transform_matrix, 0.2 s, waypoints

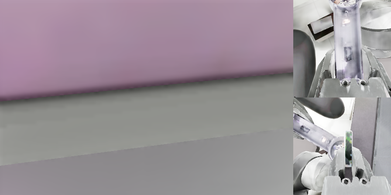R 111 149 28, -6 70 -71, 99 12 4, 10. L 14 198 -33, 60 -26 -75, -39 -92 0, 38. Camera 636 -47 394, -82 19 -54, 23 97 0
right matrix: -0.112 0.992 -0.062 0.111 0.701 0.124 0.702 0.149 0.704 0.035 -0.709 0.028; gripper: 0.010
left matrix: 0.697 -0.386 0.604 0.014 -0.289 -0.922 -0.257 0.198 0.656 0.004 -0.754 -0.033; gripper: 0.038

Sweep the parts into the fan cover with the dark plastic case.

right matrix: -0.108 0.992 -0.060 0.112 0.700 0.119 0.704 0.150 0.706 0.034 -0.708 0.034; gripper: 0.000
left matrix: 0.697 -0.386 0.605 0.014 -0.289 -0.922 -0.257 0.198 0.657 0.004 -0.754 -0.033; gripper: 0.000
